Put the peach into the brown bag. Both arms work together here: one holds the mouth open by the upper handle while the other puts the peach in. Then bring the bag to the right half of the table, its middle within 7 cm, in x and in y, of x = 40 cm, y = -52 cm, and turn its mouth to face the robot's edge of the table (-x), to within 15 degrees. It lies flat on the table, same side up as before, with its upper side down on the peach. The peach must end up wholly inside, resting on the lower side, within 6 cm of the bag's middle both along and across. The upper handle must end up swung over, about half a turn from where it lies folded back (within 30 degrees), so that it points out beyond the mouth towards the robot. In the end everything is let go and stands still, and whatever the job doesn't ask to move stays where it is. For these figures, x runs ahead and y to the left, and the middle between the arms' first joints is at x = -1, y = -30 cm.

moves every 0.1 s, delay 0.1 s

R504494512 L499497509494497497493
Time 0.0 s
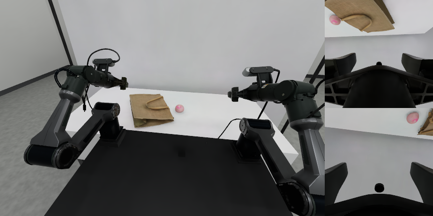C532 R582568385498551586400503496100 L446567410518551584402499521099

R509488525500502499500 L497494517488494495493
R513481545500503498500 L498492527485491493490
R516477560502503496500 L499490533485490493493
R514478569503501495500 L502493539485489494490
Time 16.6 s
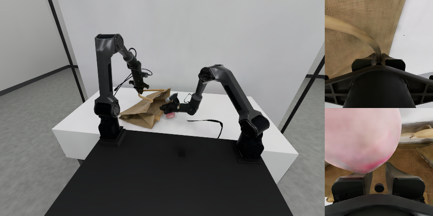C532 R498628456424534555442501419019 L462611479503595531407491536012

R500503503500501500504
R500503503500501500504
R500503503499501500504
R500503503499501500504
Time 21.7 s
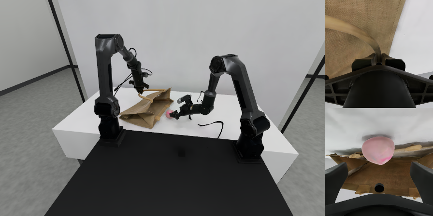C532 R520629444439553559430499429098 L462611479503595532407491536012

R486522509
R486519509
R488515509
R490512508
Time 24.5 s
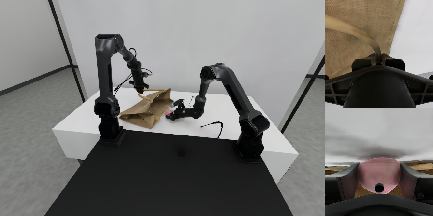C532 R512640451439553559431500428056 L462611479503595532407491536012

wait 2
R500487499501499500500
R500474498501498501500
R501470495504493505500
R503472492507488509500
R504483493506490507500
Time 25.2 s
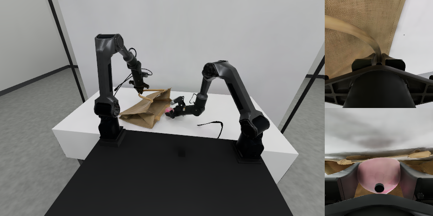C532 R511633450433549556436500424056 L462611479503595532407491536012

R502489495503495505500
R501496496
R502498498
R502498498
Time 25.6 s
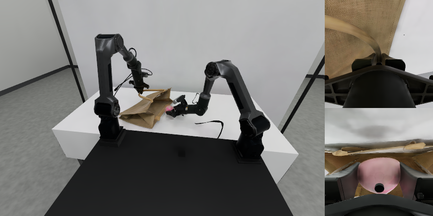C532 R511631449429544554439500421056 L462611479503595532407491536012

R502499498
R502499498
R502498498
R502498498
R502499498
R502499498
R502498498
R502498498
R490499507502500502500
R477499515503499504500
R474499518503499505500
R470500520503500505500
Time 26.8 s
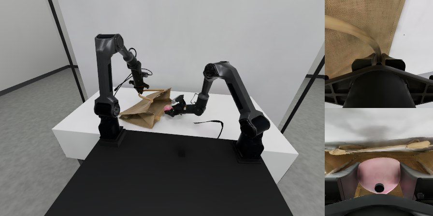C532 R507631452427541554440500420056 L462611479503595532407491536012

R469503522502500504500
R473503519502500504500
R472504520502501504500
R472505520502501504500
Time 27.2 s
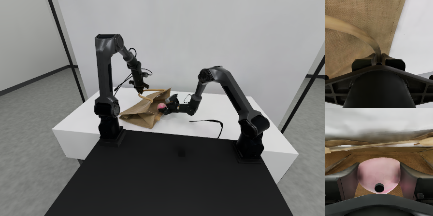C532 R496631459424535555441500419056 L462611479503595532407491536012

R476505518501501503500
R479506515
R482505514500501502500
R484505512
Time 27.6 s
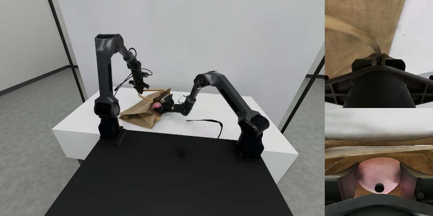C532 R488633465423531556441500419056 L462611479503595532407491536012

R486504510501501501500
R490503507
R492503506
R493503506
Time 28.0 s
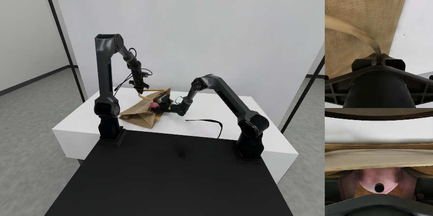C532 R485635467423530556441500419056 L462611479503595532407491536012

R494503506
R493502506
R493503505
R494503504
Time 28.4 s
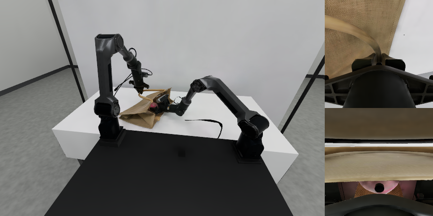C532 R483636469423530556441501419056 L462611479503595532407491536012

R497502502
R499502501
R499502501
hold
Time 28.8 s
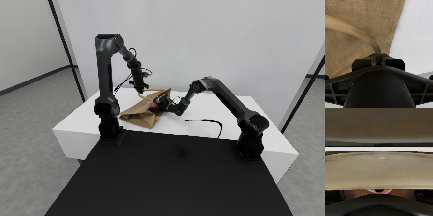C532 R482636470423530556441500419056 L462611479503595532407491536012

hold
hold
hold
R500501500499501501507 L502486499501500495507
